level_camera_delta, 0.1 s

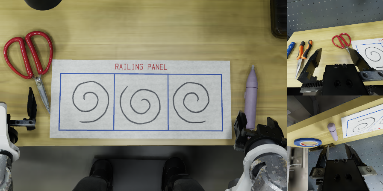R 208 783 78, 5 75 66, -97 -12 22, 48. L -232 791 123, -6 44 90, 99 15 -1, 83. Camera 849, 1 99 15, 100 -1 0

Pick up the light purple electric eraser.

R504507500501494493499
